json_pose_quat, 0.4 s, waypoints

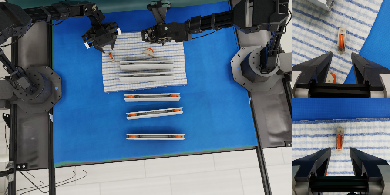R 182 -67 47, 40 -1 -92, 0 -100 0, 31. L 147 158 48, -37 -12 -92, -34 94 1, 32. Camera -284 25 959, 21 -1 -98, -10 -100 -1
{"right": {"position": [0.182, -0.067, 0.047], "rotation": [0.003, 0.979, -0.002, 0.202], "gripper": 0.031}, "left": {"position": [0.147, 0.158, 0.048], "rotation": [0.196, 0.170, -0.965, 0.030], "gripper": 0.032}}

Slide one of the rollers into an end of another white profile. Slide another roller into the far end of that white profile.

{"right": {"position": [0.180, -0.065, 0.046], "rotation": [0.007, 0.978, -0.019, 0.207], "gripper": 0.032}, "left": {"position": [0.137, 0.162, 0.040], "rotation": [0.208, 0.167, -0.964, 0.021]}}
